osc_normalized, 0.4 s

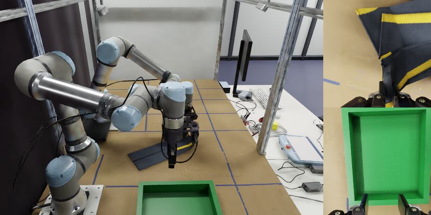R 448 -391 290, 0 0 -100, -3 -100 0, 46. L 570 137 101, 4 18 -98, -96 -27 -9, 11. Camera 393 -1074 903, 2 88 -48, 100 -2 0

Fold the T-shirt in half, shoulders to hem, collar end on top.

[0.000, 0.000, 0.000, 0.000, 0.000, 0.000, -0.04, -0.446, -0.235, 0.371, 0.131, -0.170, 0.094, 1.00]
